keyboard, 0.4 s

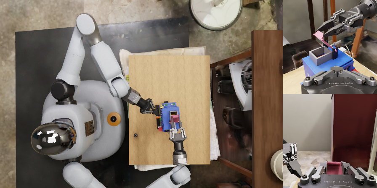R 224 1634 -119, -8 19 98, 100 -1 8, 31. L 140 1687 -102, 73 48 -50, -55 -2 -83, 0. Camera 1992, 2 100 1, 100 -2 0

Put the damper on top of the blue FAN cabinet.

R> a1 f7 w13 k14 l1 x31
